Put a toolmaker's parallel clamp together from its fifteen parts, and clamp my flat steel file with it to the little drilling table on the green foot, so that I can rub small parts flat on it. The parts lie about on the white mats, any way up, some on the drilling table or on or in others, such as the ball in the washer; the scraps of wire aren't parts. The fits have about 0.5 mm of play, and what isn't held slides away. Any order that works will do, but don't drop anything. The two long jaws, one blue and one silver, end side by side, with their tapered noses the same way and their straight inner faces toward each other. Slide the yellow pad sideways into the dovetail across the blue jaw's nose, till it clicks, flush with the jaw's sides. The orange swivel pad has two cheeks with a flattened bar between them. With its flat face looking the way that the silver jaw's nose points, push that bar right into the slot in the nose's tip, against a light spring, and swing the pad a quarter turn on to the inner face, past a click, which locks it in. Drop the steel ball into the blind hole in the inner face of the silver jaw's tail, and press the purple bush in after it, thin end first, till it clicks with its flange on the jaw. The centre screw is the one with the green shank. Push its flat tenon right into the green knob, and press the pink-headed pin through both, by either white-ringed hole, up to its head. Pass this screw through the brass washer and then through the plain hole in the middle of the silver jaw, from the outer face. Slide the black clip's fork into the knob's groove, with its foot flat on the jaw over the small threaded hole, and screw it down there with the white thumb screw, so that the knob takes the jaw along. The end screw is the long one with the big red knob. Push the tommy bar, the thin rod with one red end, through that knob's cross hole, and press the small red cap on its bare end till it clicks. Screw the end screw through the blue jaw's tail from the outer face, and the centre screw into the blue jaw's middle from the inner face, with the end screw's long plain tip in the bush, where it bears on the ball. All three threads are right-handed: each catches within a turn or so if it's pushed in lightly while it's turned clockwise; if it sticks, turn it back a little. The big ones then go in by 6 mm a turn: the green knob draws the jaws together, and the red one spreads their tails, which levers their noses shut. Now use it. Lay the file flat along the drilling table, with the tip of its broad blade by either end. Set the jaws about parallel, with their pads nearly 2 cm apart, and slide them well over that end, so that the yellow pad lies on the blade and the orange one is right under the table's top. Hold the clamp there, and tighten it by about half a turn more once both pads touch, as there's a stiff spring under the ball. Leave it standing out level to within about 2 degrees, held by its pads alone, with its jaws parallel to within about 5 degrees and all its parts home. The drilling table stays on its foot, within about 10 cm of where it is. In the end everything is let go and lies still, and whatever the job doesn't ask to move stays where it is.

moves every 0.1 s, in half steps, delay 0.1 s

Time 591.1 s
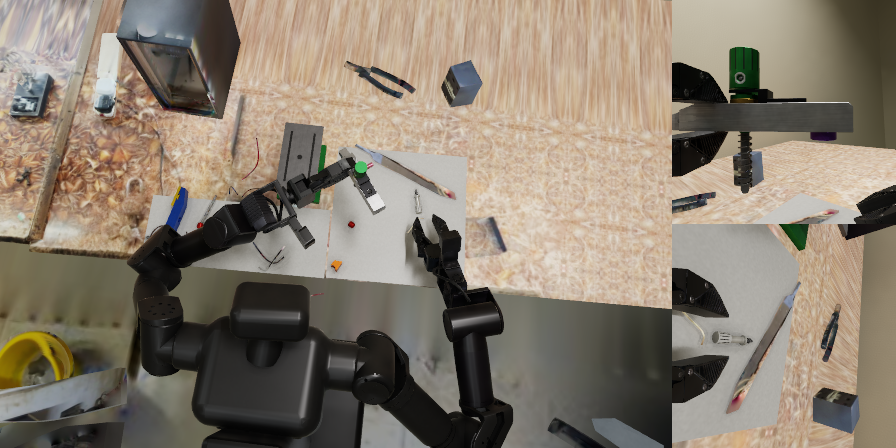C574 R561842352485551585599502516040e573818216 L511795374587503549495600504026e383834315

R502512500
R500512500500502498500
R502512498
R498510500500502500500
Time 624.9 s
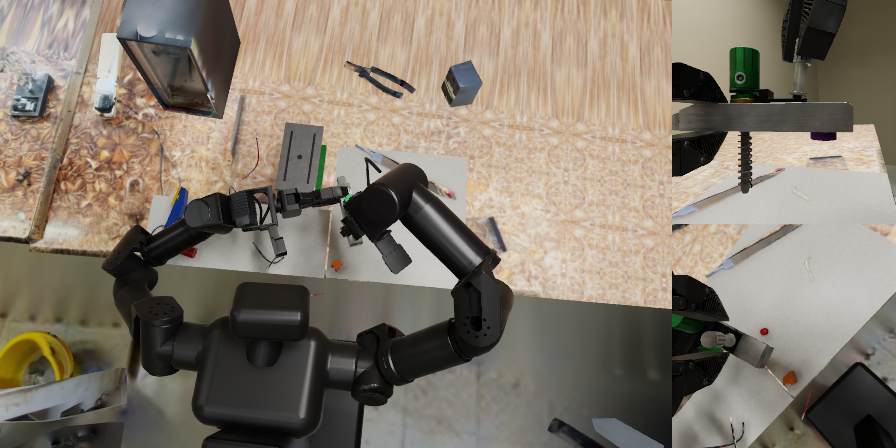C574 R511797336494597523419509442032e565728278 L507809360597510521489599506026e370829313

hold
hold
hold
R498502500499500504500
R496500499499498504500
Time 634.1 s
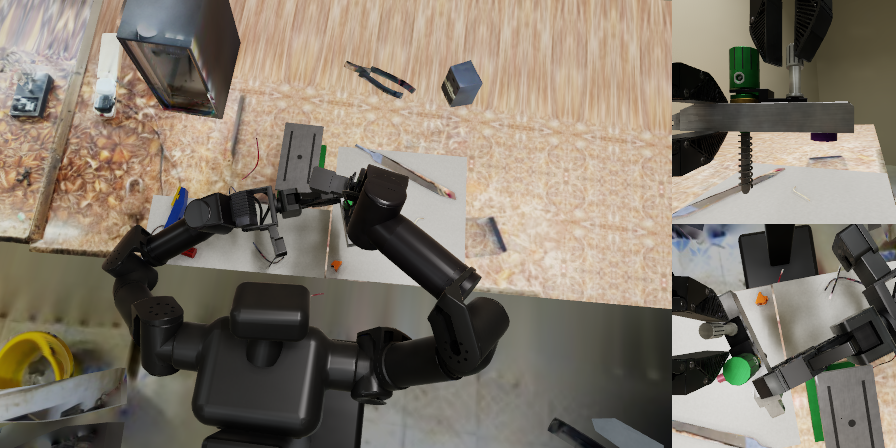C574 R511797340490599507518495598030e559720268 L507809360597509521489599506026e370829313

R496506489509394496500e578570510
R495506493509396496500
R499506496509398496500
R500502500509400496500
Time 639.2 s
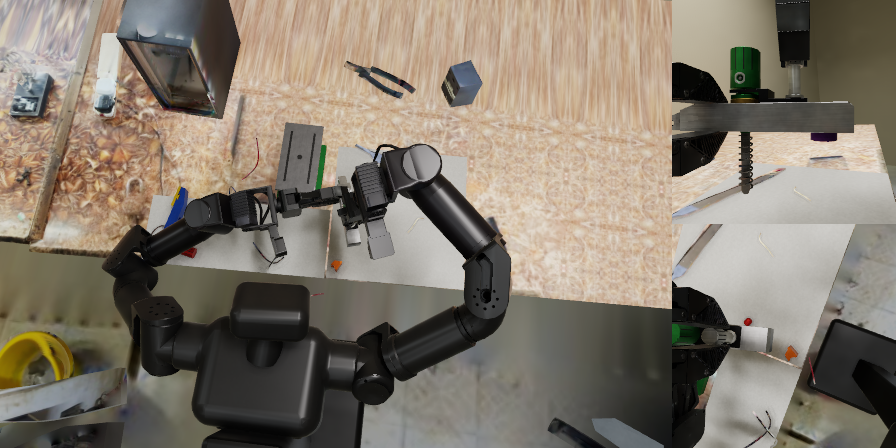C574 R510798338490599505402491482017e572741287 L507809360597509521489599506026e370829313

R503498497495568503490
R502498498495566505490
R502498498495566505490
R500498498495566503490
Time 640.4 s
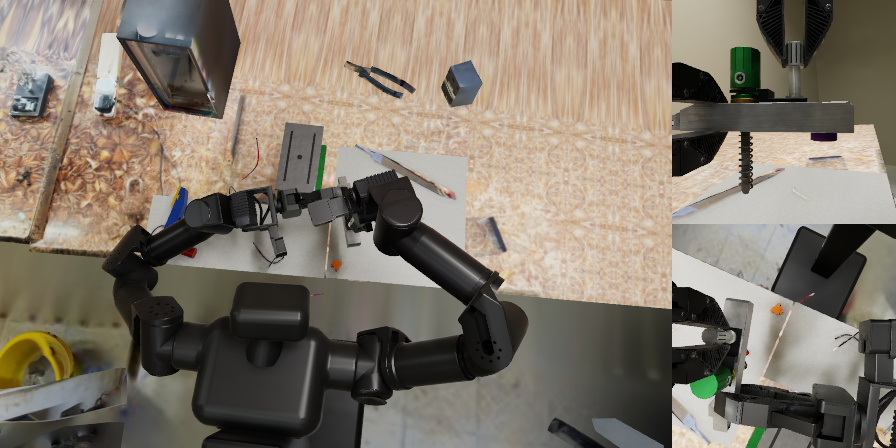C574 R510798337488599505476492597017e570728268 L507809359597509521489599506026e370829313

R502498502496566501490
R500500500500500500490
R500500500500500500490
R501504496497518503490
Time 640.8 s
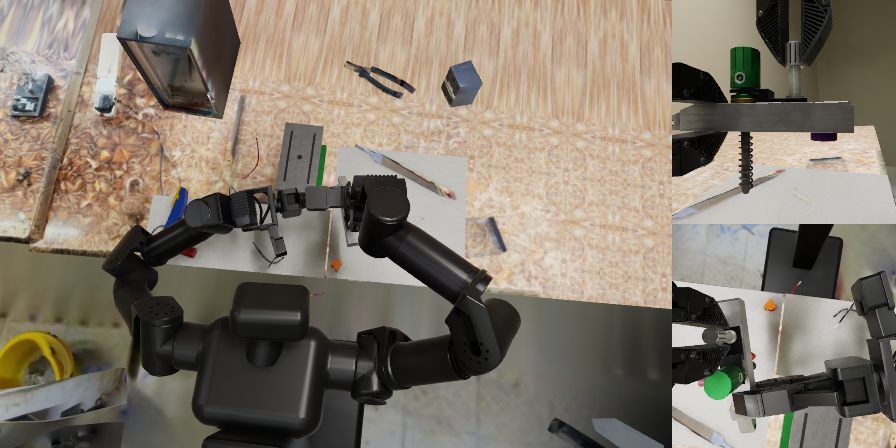C574 R510798337489599506501495600017e565724268 L507809359597509521489599506026e370829313

R500500498498508500490
hold
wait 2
R500500500500500500515
R500500500500500500515
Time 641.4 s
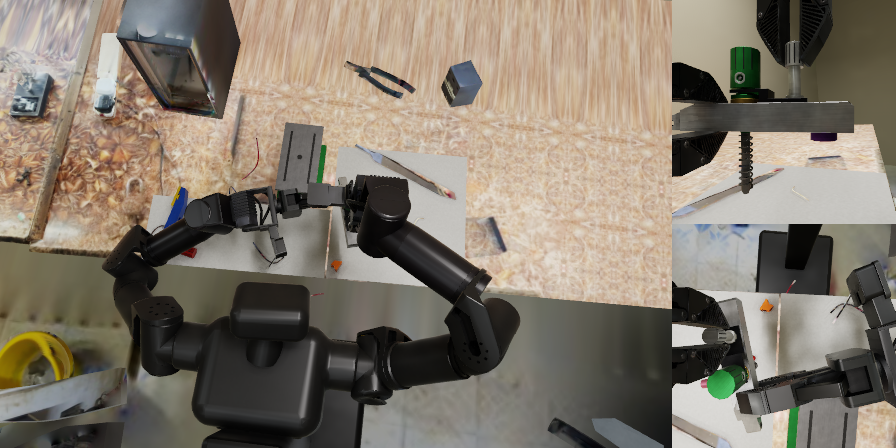C574 R510798337488599505506496600017e565723268 L507809359597509521489599506026e370829313

R500500500500500500513
R500500502500500500505
hold
hold
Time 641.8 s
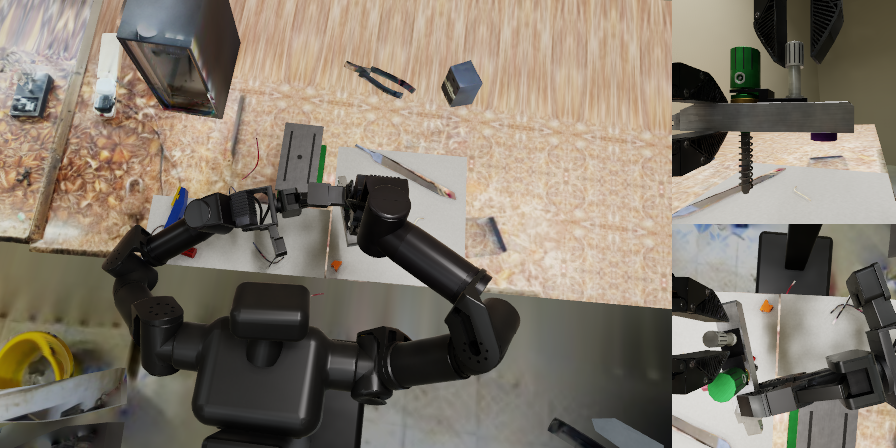C574 R510798337488599505506496600030e565723268 L507809360597509521489599506026e370829313

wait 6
R502490498502502500500
R505478495
R506468493
R505468495502502502500
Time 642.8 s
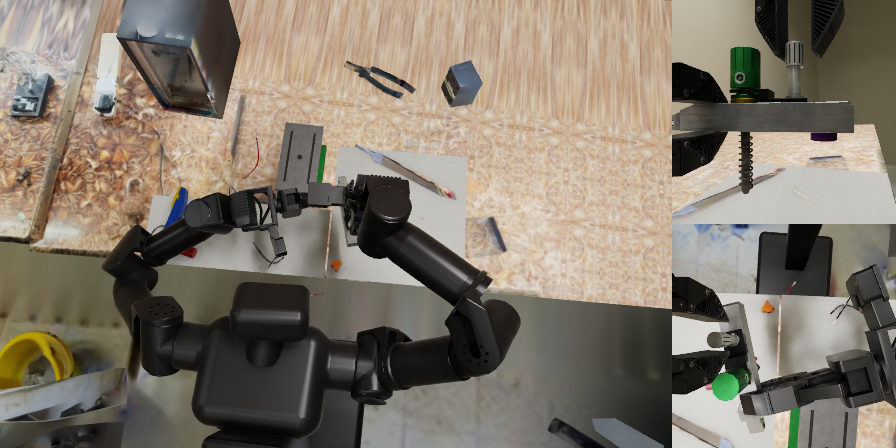C574 R510795336488599505507496600030e565723267 L507809360597509521489599506026e370829313

R505468497
R507468495502504500500
R505474497
R509486490508514508500
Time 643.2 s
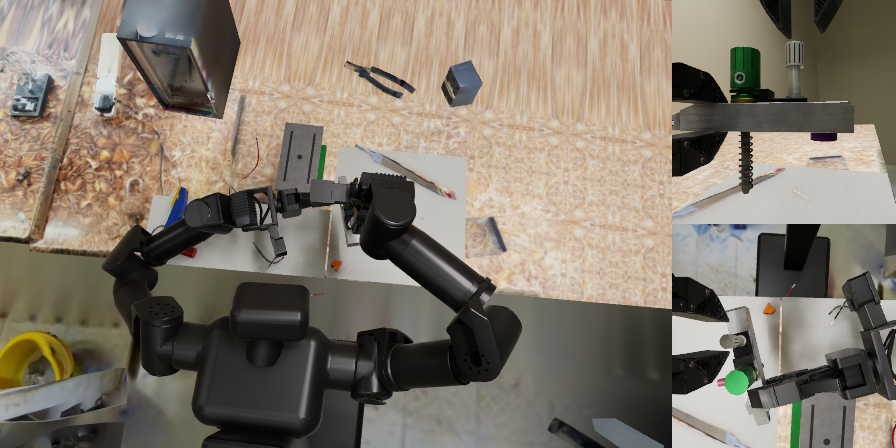C574 R512790336488599506509495599030e565723264 L507809360597509521489599506026e370829313

R514496483513528515500
R516500475514530520522
R514502475514526520522
R510500482509516512516
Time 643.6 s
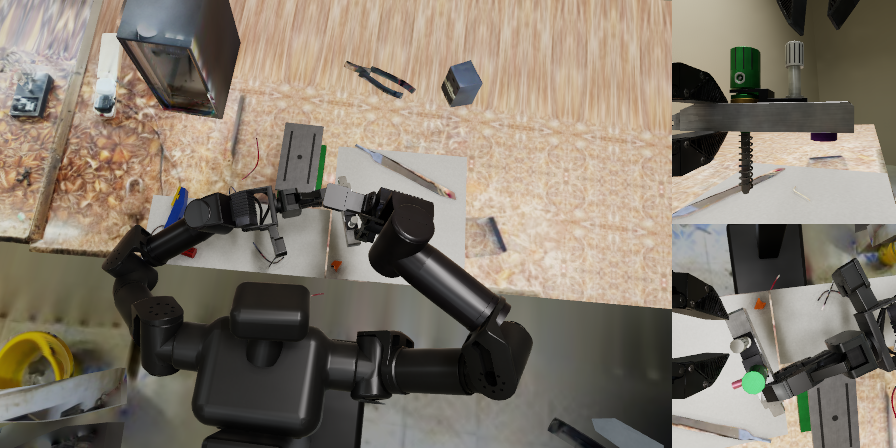C574 R514789332480596517528489595040e571727257 L507809360597509521489599506026e370829313

R510502482507518514506
R511508480510524521500
R509506486507516514500
R508506483507514516500
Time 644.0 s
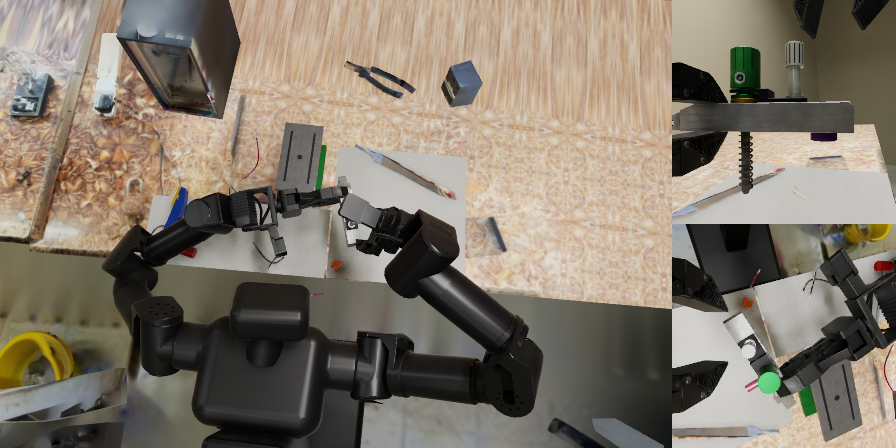C574 R516790329472592526542487590051e579736250 L507809360597509521489599506026e370829313

R509510479509522523500
R507506485506514518500
R506506485506512518500
R507514479507518524500
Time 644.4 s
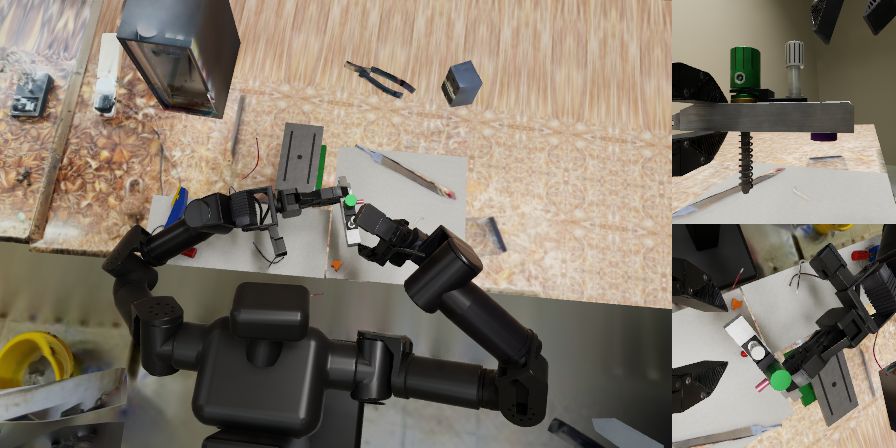C574 R518792326465587535554489583051e585747246 L507809360597509521489599506026e370829313

R506510485506512520500
R503508486505508522500
R504514481504512528500
R500512484502508525500
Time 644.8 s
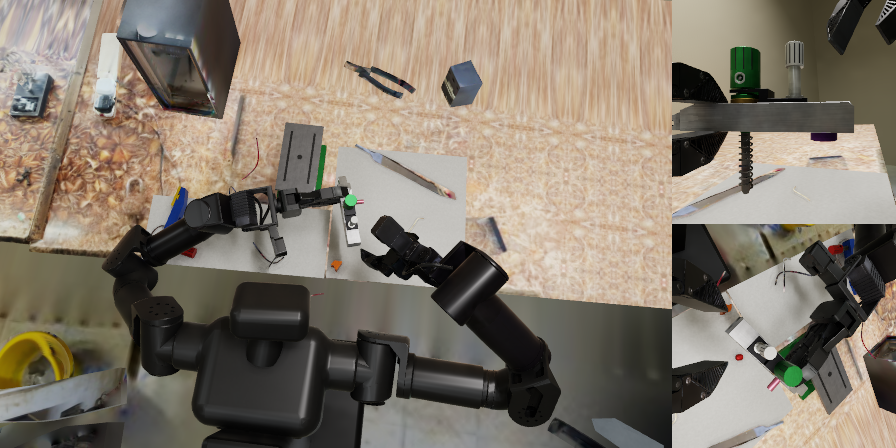C574 R520794323456580542564495577051e592765246 L507809360597509521489599506026e370829313

R498510489502504525500
R499514485500506527500
R502518484498506526500
R502526484495502523500
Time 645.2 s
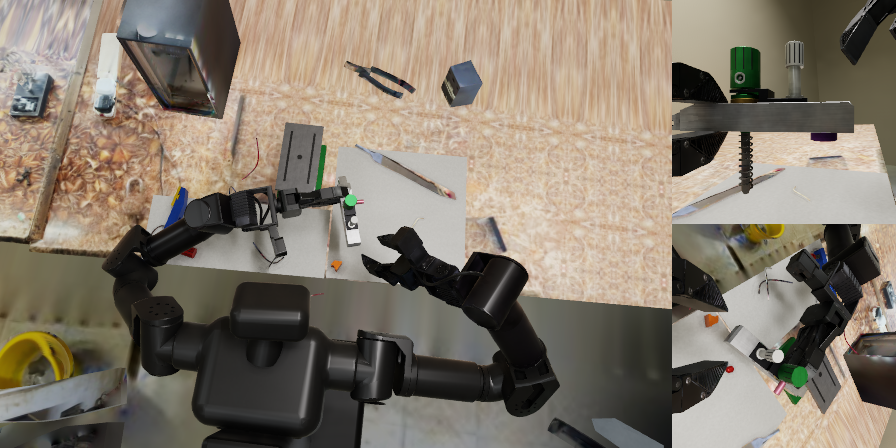C574 R520796320445570545567506574051e593786247 L507809360597509521489599506026e370829313

R500530484495496523500
R498530483495494521500
R495524485494496517500
R495524487493492511500
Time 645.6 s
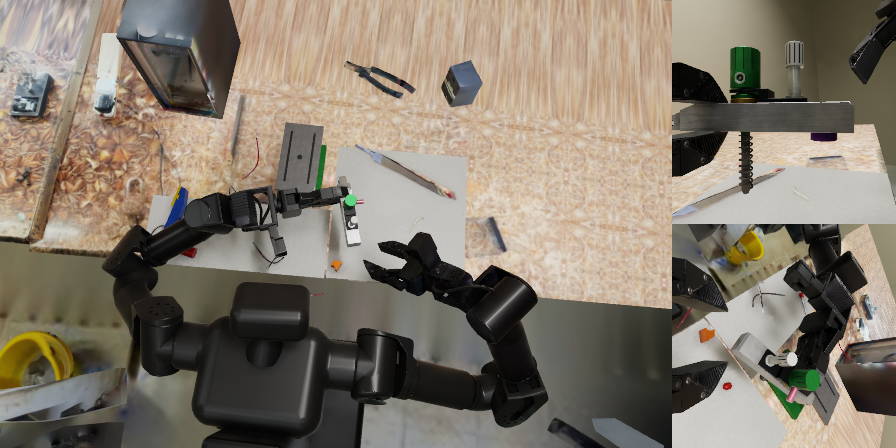C574 R520801317434562542564518574051e591800242 L507809360597509521489599506026e370829313

R494528488492488506500
R490530490492486506500
R488530489492486508500
R488524489492488506500e493512486
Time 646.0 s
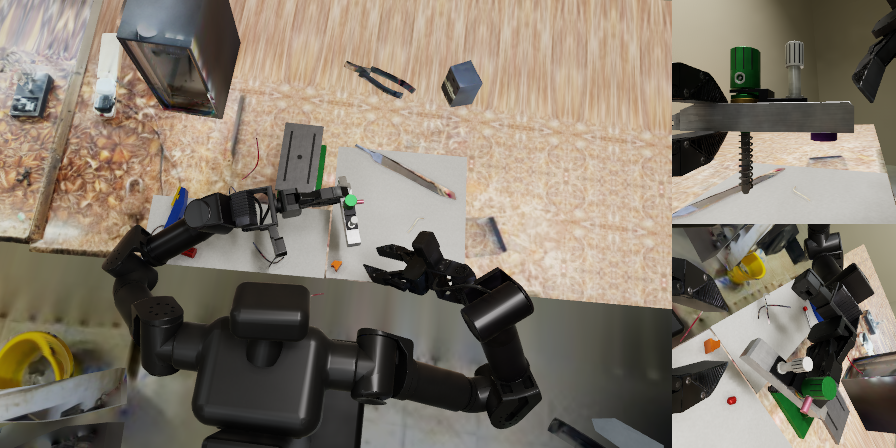C574 R520807316427560533557526578051e589805240 L507809360597509521489599506026e370829313

R488524491494488499500e502486484
R489532493491486494500
R487534493490484491500
R485534493490484491500
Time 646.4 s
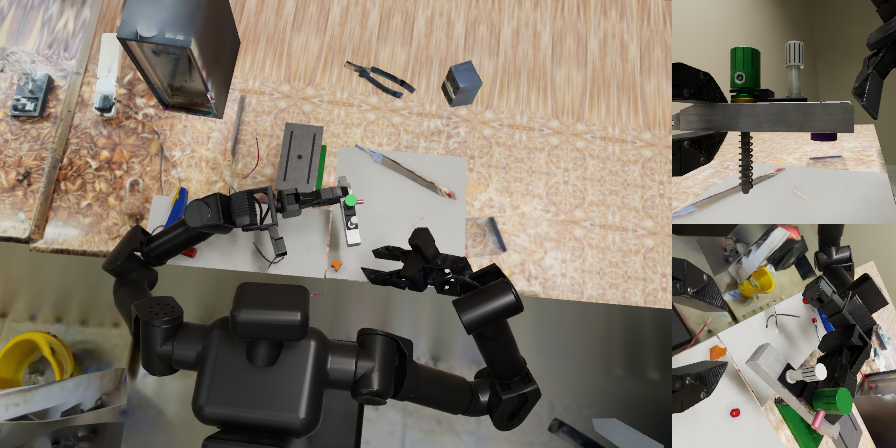C574 R518812315426562524551529581051e589803239 L507809360597509521489599506026e370829313

R490524491493488494500e508462492
R491518494495492495500e509462490 L499488504
R495520495495494493500 L498478510
R493520496496492491500 L496466516
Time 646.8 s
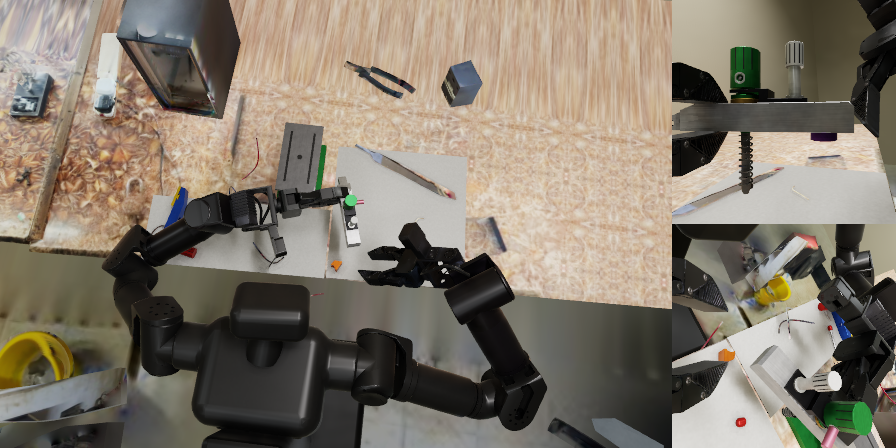C574 R516816315427566517546529584051e591796239 L507809359597510520489599505026e370828313

R491518496496492491500 L496466519
R493518496496492491500 L496466518
R493518496496492491500 L496468518
R493518496496492491500 L496468518
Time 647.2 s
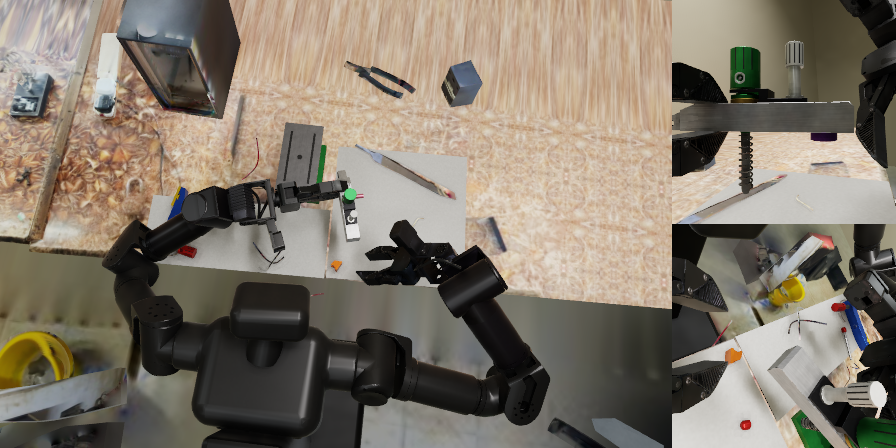C574 R515819315431571512544528585051e593791242 L506803362597510520489599505026e371827316

R492516498496492491500 L494468519502496500490
R492516500496494491500 L493468521
R492516498496496491500 L493466521
R494516499496496489500 L495468521
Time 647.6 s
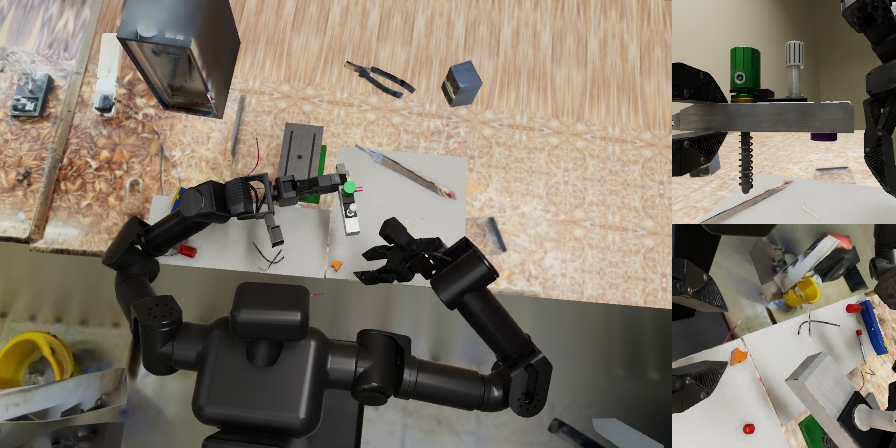C574 R514822315435576507542527587051e594784246 L505798364597510521488599505026e372825318

R494514501498494489500 L493468521
R494514501498494489500 L493468521
R494516499498496491500 L493468523
R494514499496496489500 L492470525
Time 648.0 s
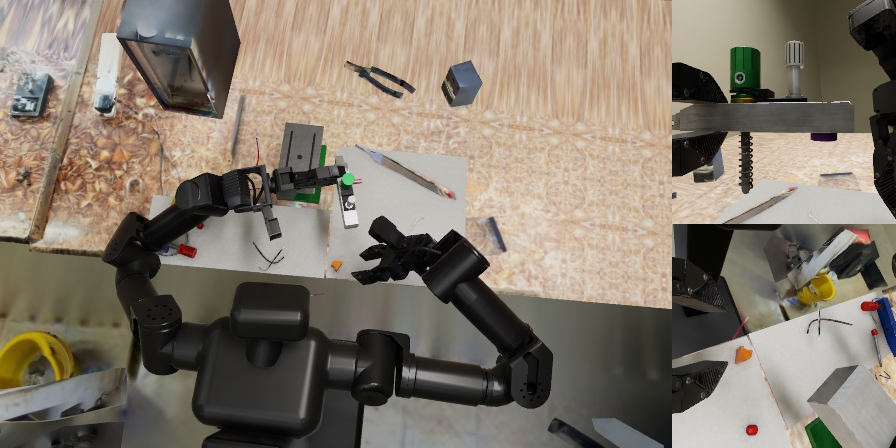C574 R513825315441581505541525588051e594777250 L505793367597510521488599505026e372822320

R494514499496496489500 L490472524
R494514501498496489500 L490472526502498500490
R494516501498496489500 L490472526
R494514501498496489500 L488472526
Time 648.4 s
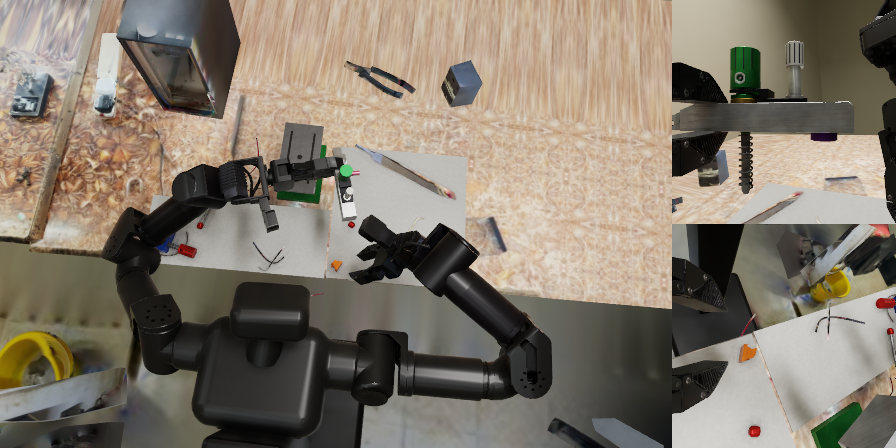C574 R512827316447585502540522589051e593770254 L503789371597511521488599505026e373820323

R494514499498498489500 L488472526
R494514499498498489500 L490472526500496500490e510494510
R494514501498498489500 L487482528e507496506
R494514501499498487500 L483490529
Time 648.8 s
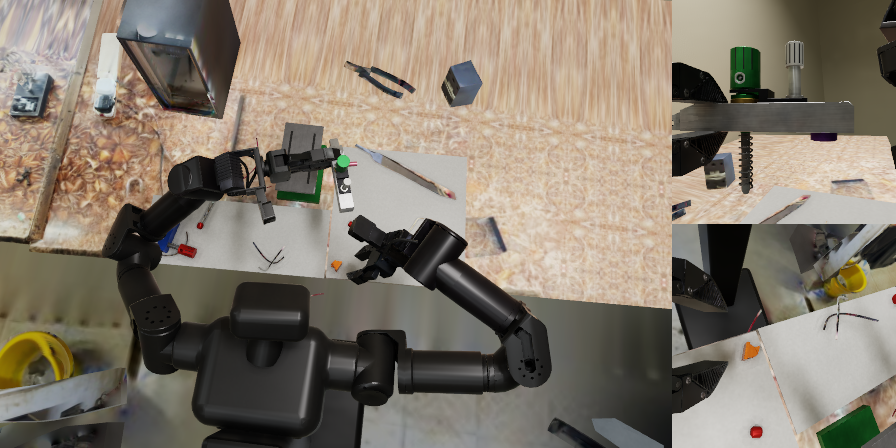C574 R510830316454589501541520589051e591763259 L501785375597511522487599505026e374818325

R496514501499498487500 L480498532
R496514501499498487500e486474536 L478496534
R494514501499498487500e484474535 L478496534
R492514500499496487500 L478498534
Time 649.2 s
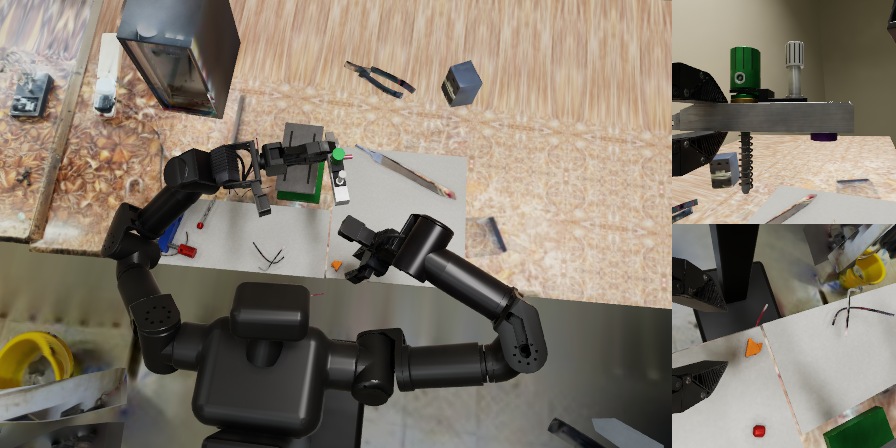C574 R509832317462593501541516590051e588756265 L499785379597511522488599505026e374817325

R496512501500498492500 L483496529
R495510503500500492500 L484504523500496498490
R493512503498500489500 L486512517
R494512501498498489500 L484522517
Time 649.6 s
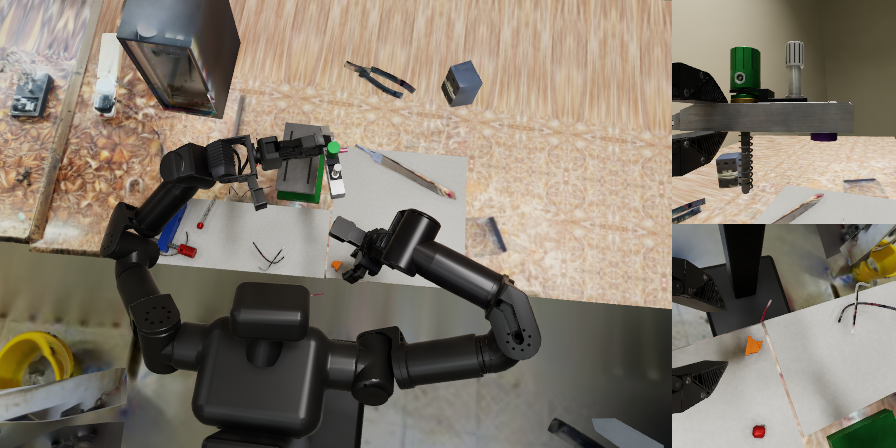C574 R508835317469595501541513590051e585751271 L496786383597510523488599505026e373816325

R496512501500500490500 L486522517
R496510501500500492500 L486518517
R496510501500500492500 L488516516
R498508502500500492500 L489516514500498498490
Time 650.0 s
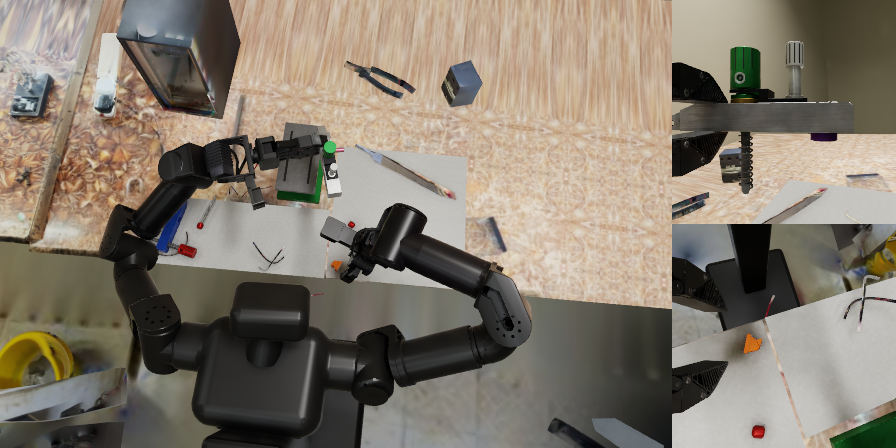C574 R507837318476597501542510590051e580745276 L494790385597510523488599505026e372817324

R498508500499500494500 L489516512e500512492
R498508500499500496500 L489516512
R498508500499500496500 L491508512
R498504500 L494504509
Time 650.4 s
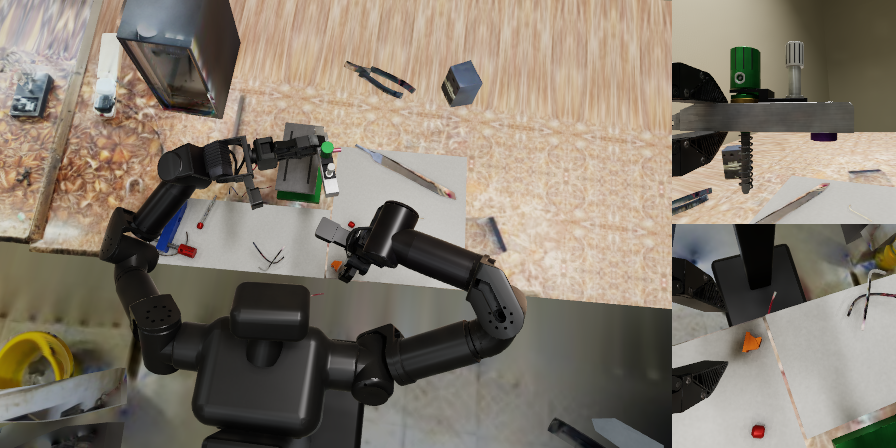C574 R506838318480598501542508590051e577742279 L493793387597510523489599506026e372818323

R498506500499500494500 L496500507
R498508502500502492500 L497498505
R496508501499500494500 L497496505
R498508502499500494500 L497496505
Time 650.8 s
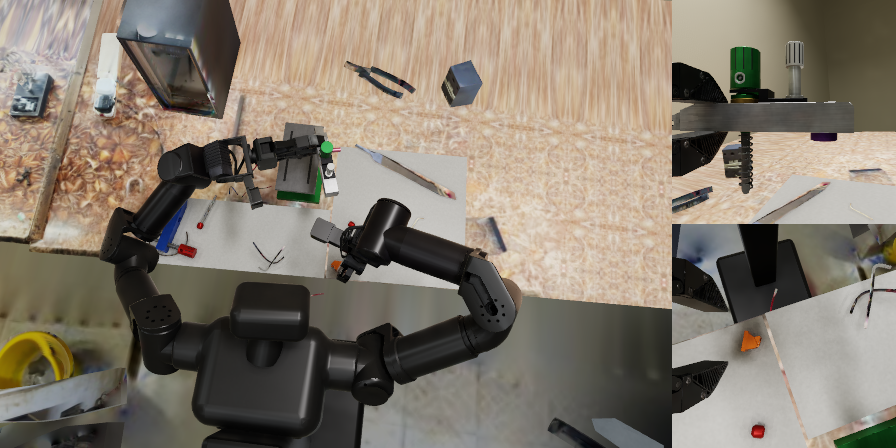C574 R506839319484599501543506590051e574740282 L492794387597510523489599505026e372819323

R498508502499502494500 L497496505
R498508502501502494500 L497496505
R498508502501500494500 L497496505
R496508501499500494500 L497496503
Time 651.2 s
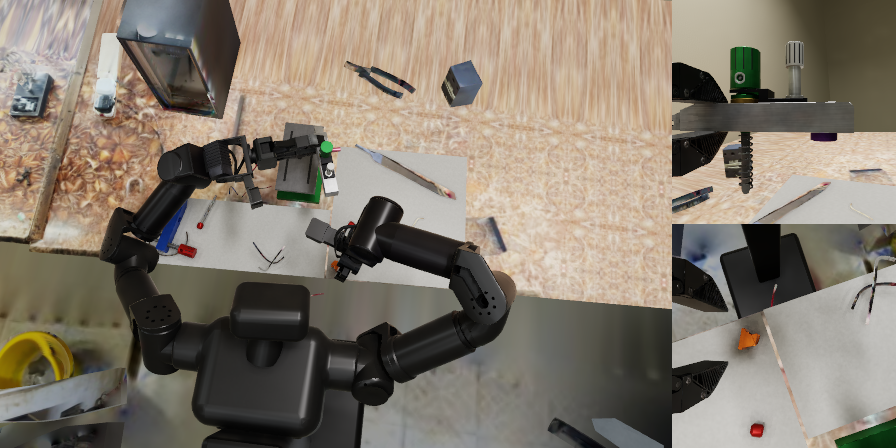C574 R505840319488599502543503590051e570737285 L492794387597510524489599505026e372819323

R496508501499500494500 L500496502
R498508502499500494500
R498508502499502494500
R498508502499502494500
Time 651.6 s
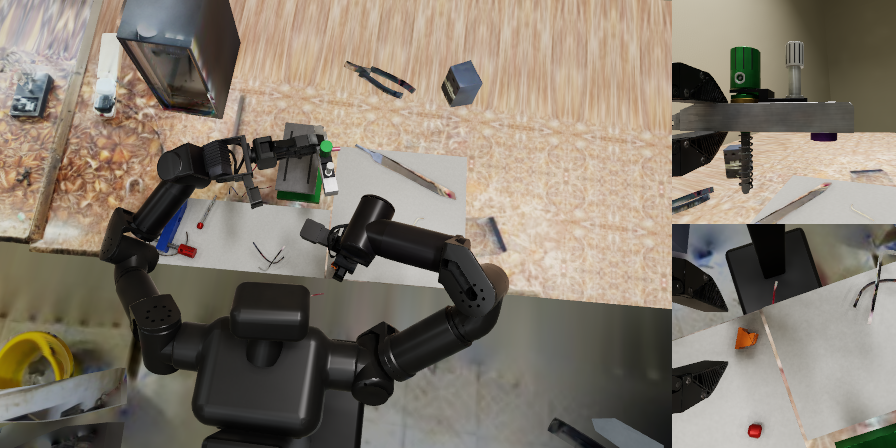C574 R504842320492600502543501590051e566735288 L492794388597509524489599505026e372819323

R500506500
hold
hold
hold
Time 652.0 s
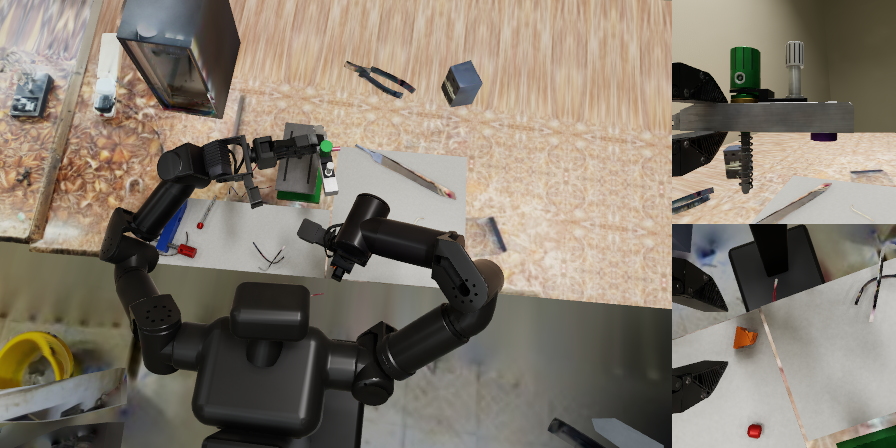C574 R504842320495600502544500590051e563733289 L492793388597509524489599506026e372819323

hold
R500510500500506498490
R500518500500512500490
R500522498498512500492
R501516496498508500500
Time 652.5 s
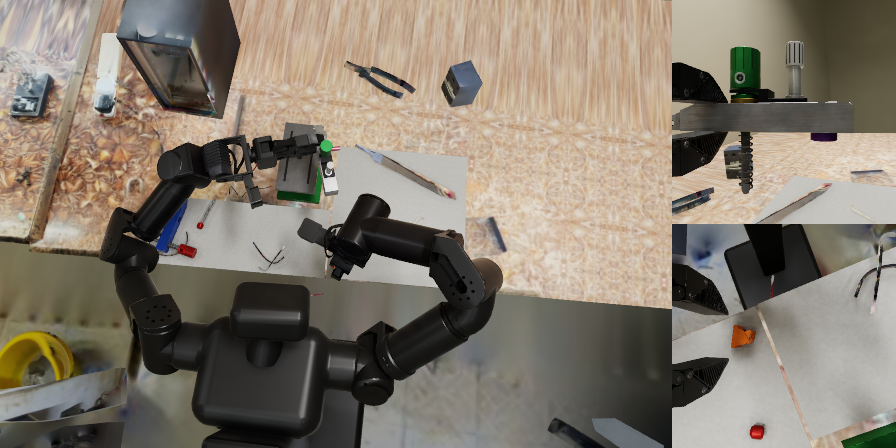C574 R504845320495600503548500587043e563733290 L492793388597509524489599506026e372819323

R502514498500506500500
R502514498500508500500
R501516494498508500500
R501514496498508500500
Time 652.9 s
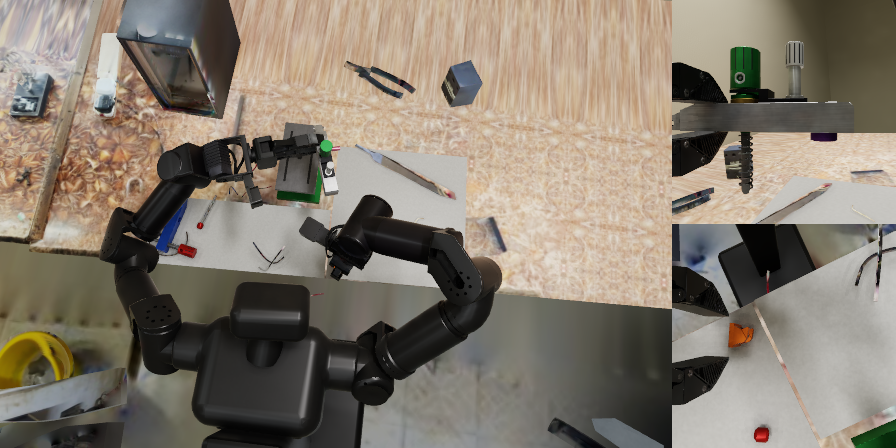C574 R504848320495600503554500584042e562734291 L492793388597509524489599506026e372819323

R501514496498508502500
R500508498
R500508498
R500508500
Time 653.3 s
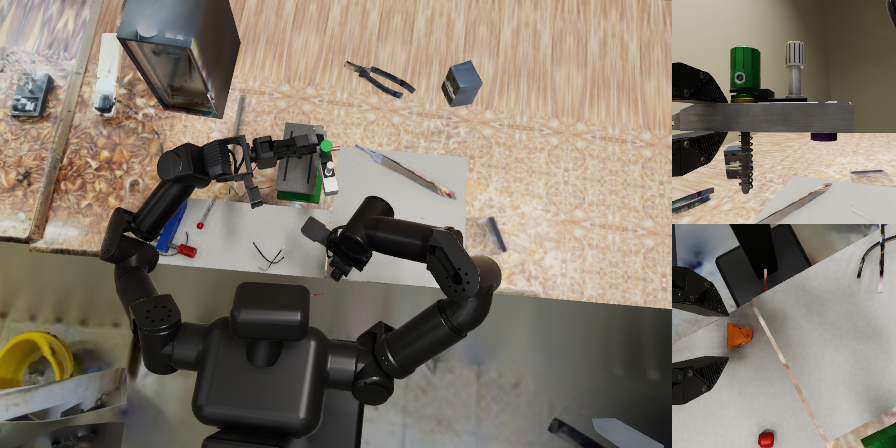C574 R504850320495600502557501582042e562735292 L492793388597509524489599506026e372819323

R500510498
R500508498
R500508498
R500508498
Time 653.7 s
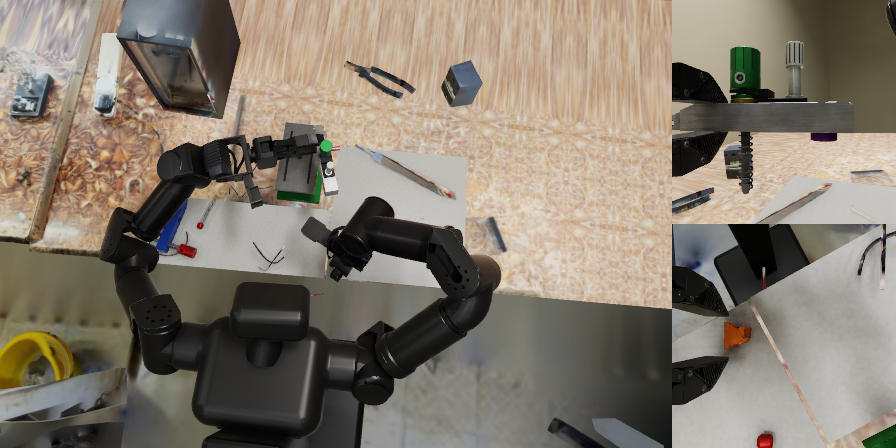C574 R504851320495600502557501582042e562736293 L492793388597509524489599506026e372819323

R500508498
R500510498
R500510498
R501510496
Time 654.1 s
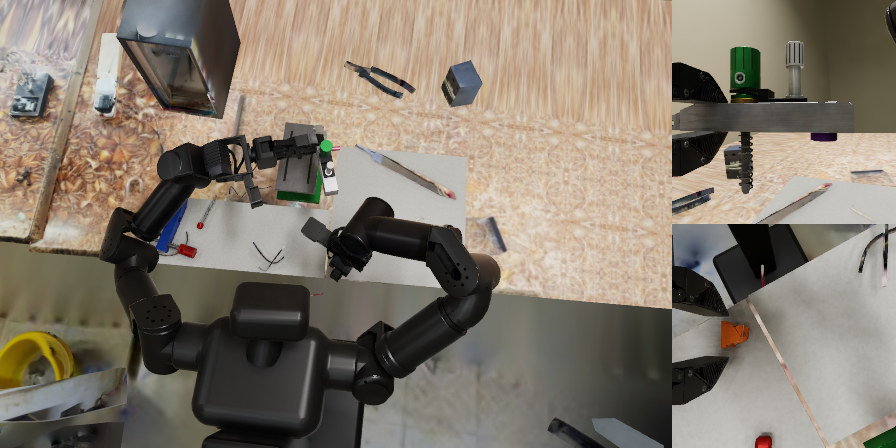C574 R504853320494600502557501582042e562737294 L492793388597509524489599506026e372819323

R501510496
R499510496
R499506496
hold
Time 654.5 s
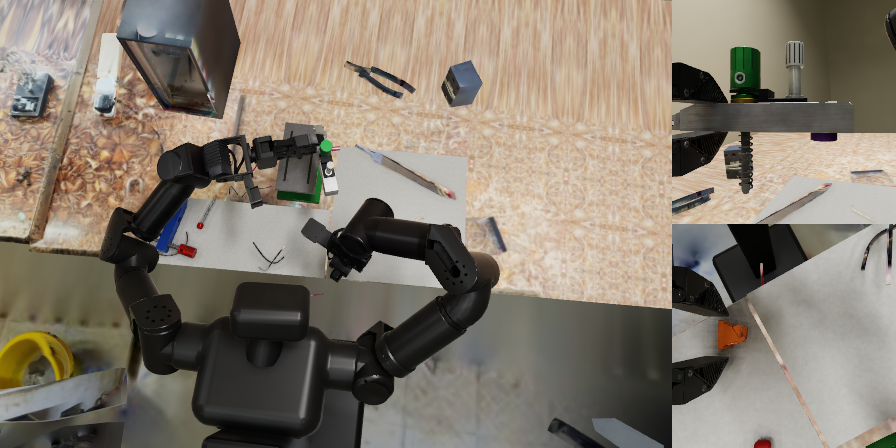C574 R504855320494600502557501582042e562737295 L492793388597509524489599506026e372819323

hold
hold
hold
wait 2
R500500500500500498460
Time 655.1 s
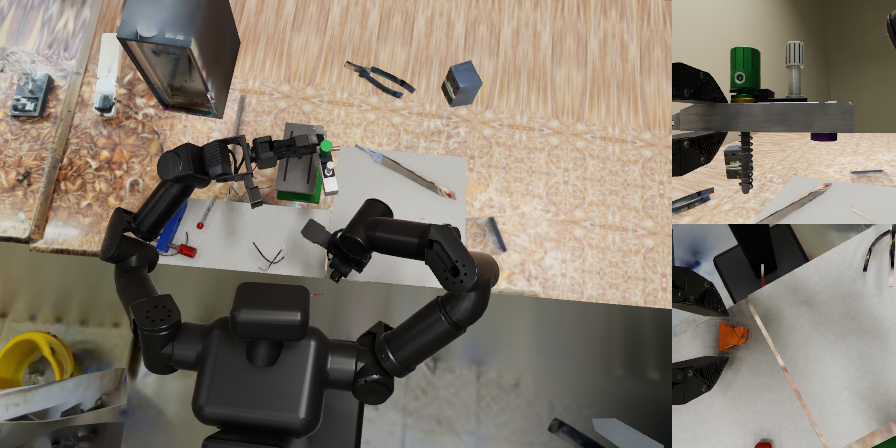C574 R504855320495600502557501582042e562737295 L492793388597509524489599506026e372819323

R500500500500500500460
R500500500500500500468
R500498500500500500473
R500498500500500500473
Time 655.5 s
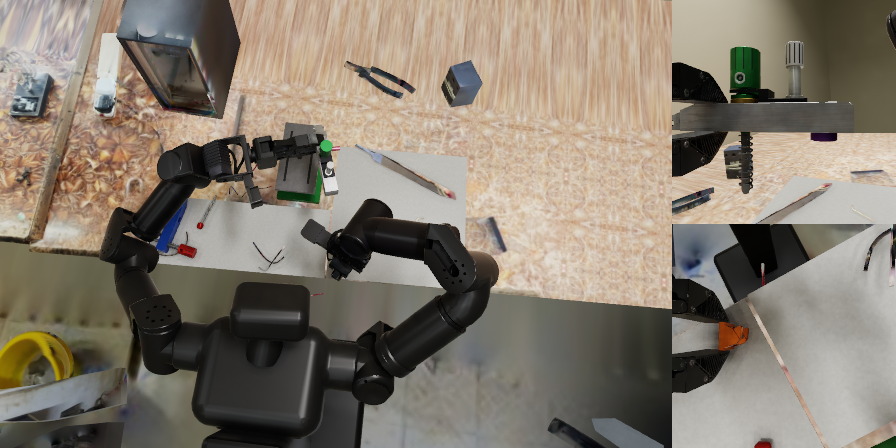C574 R504855320495600502557501582027e562737295 L492793388597509524489599506026e372819323

R500498500500500500473
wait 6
R498488500
R498476502
R499470506
R498468508
R499468506
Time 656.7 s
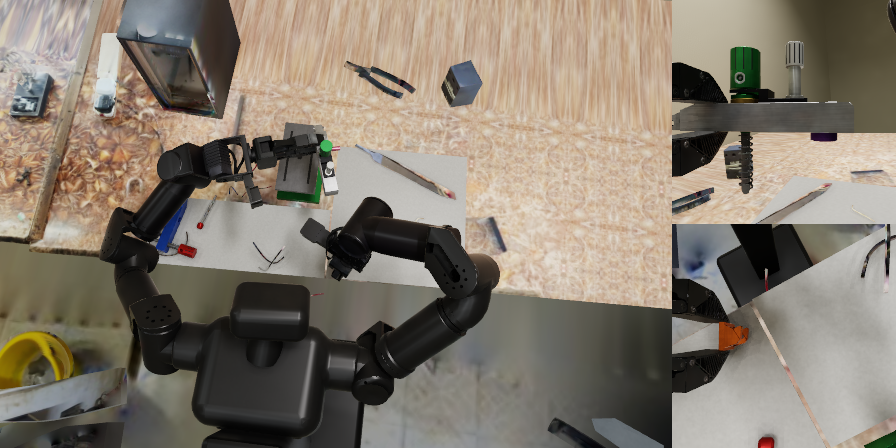C574 R504851319496600501557501582027e562735293 L492793388597509524489599506026e372819323

R498468508
R498468508
R498470508
R496474516510494510490
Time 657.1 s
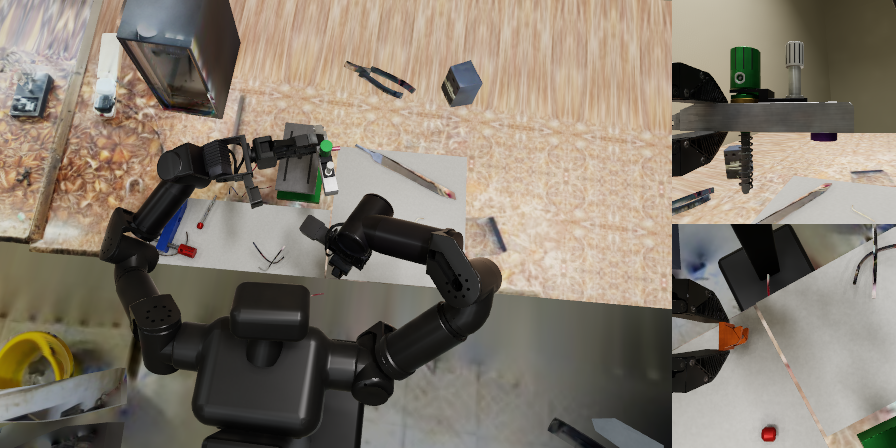C574 R504845319496600501557501582027e563733289 L492793388597509524489599506026e372819323

R494478525518488519490
R494486515513490515490
R494488515515490516490
R494488525520486521490
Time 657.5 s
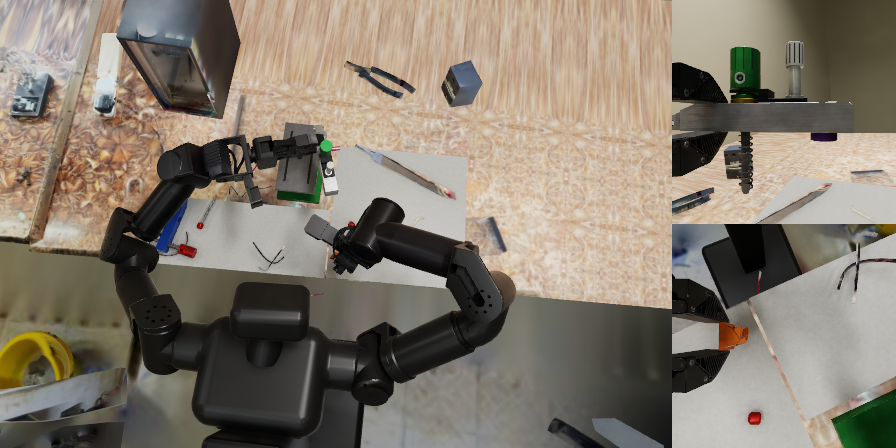C574 R503841324486598511551498586027e571737283 L492793388597509524489599506026e372819323

R493492515512490517490
R493494515512490517490
R493490523518486521490
R494492515512490517490
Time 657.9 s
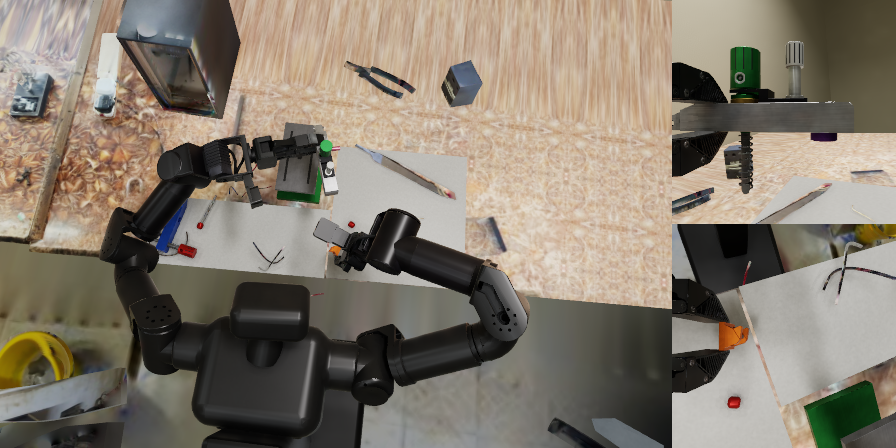C574 R503839328473594520543493590027e581746276 L492793388597509524489599506026e372819323

R494494509509492512490 L501496488492502498490
R495494513511492513490 L503492476486506497490
R495494513511492515490 L505492468485508494490
R495496511509492512490 L504494474485506494490
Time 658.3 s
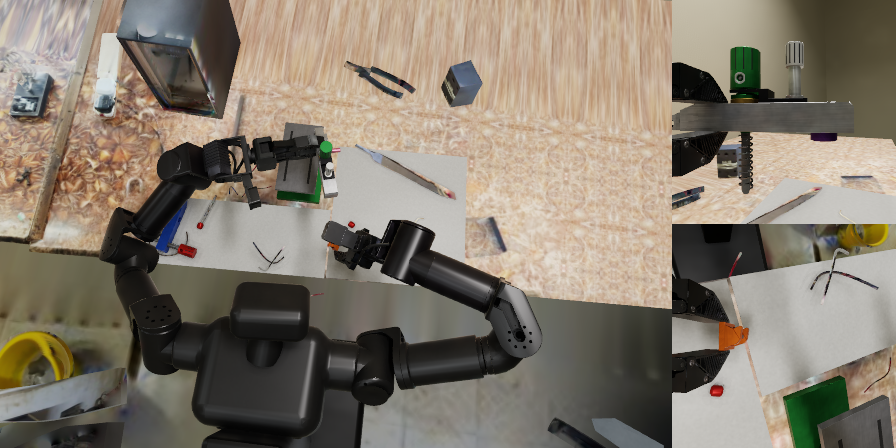C574 R502837332462589526537488592027e587756269 L493792385597509521491600499026e372819323

R495496511509492512490 L502496472484508496490
R495496513511492515490 L503498470484508496490
R497496514511492515490 L503498470482508496490
R496498507508492512490 L502502472484506496490
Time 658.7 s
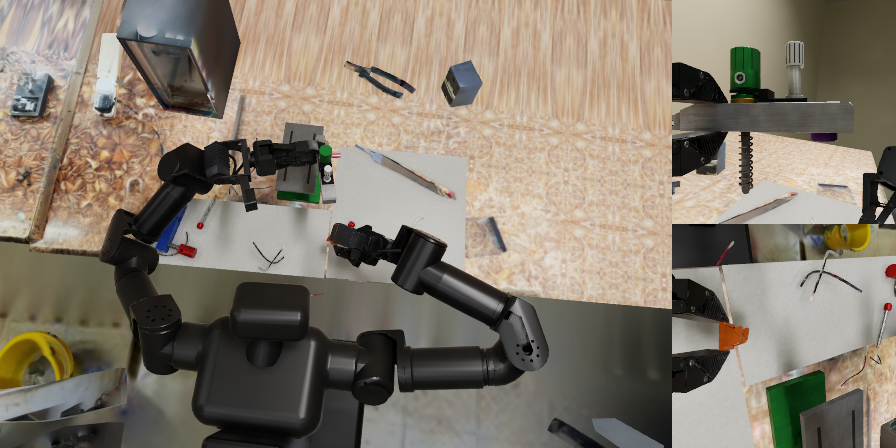C574 R501836335453583531532483593027e591765262 L493790379599507515494599488026e372820322

R496498509509492512490 L502502474486506497490
R497496514511492515490 L501504469484508498490
R497496514511492517490 L501502467482510496490
R497498512508494512490 L500504471486508497490
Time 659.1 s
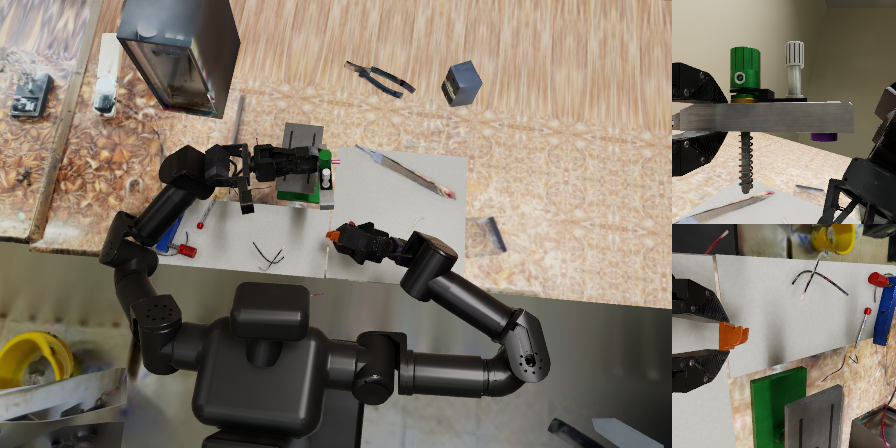C574 R501834338443575534527478594027e593774256 L494790374599506509496597476026e371821321

R499500512508494512490 L502506474486506497490
R499496514511490515490 L501506469482508496490
R501498515511492517490 L500508465482510498490
R501500513508494512490 L500508473486508499490
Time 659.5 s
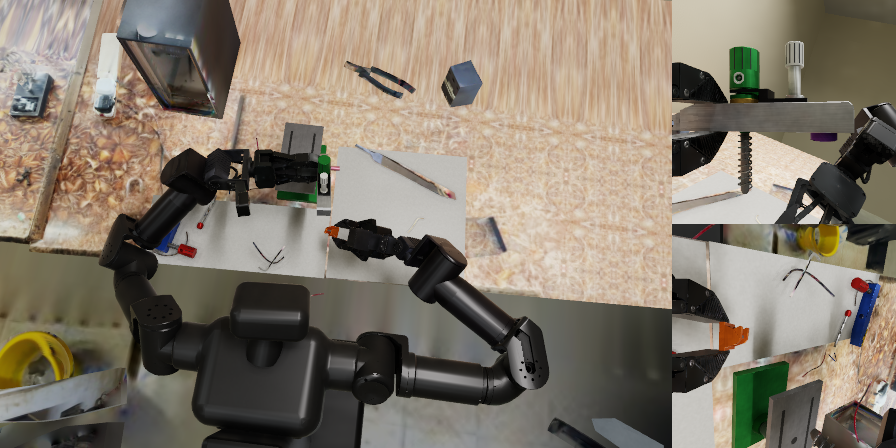C574 R500833341434566536523472593027e594781251 L494790368600504503497594465026e371823319

R501500513508494510490 L500508473486508497490e505518489
R500498516511492513490 L501512469482508496490e504520484
R502500517511492515490 L502510466481510496490
R503502513508494512490 L500508471486508499490
